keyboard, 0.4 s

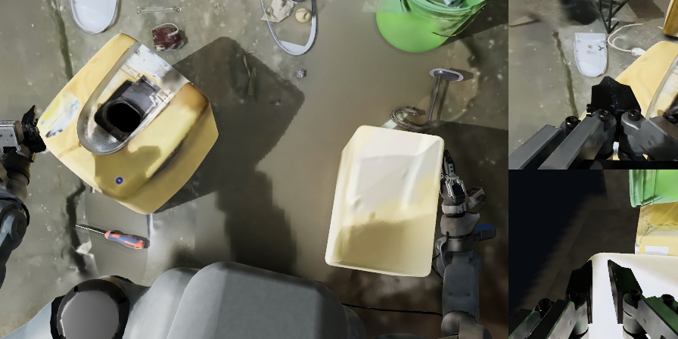R 478 1173 292, -21 -34 92, -8 94 33, 15. L -483 1009 353, -3 42 91, 100 0 3, 0. Camera 1443, 0 98 21, 100 0 0

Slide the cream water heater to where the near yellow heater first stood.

R> a8 r1 w7 k1 q2
